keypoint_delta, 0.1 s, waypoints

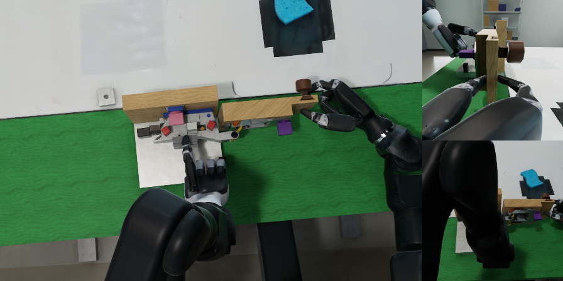R 178 1132 217, -99 0 -12, -12 -1 99, 13, tips 6 99 171, 8 133 184, -6 94 121, -25 98 124, -43 98 120. L -45 1116 141, -28 0 96, -1 100 0, 50, tips 5 107 165, 5 179 167, 14 113 108, 34 116 106, 51 119 104. Camera 1218, 0 99 13, 100 0 0

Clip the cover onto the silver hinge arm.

R500499501498501513502501486t500500500i500499500l500500500 L498500513501451499500550499t500500500i500500500
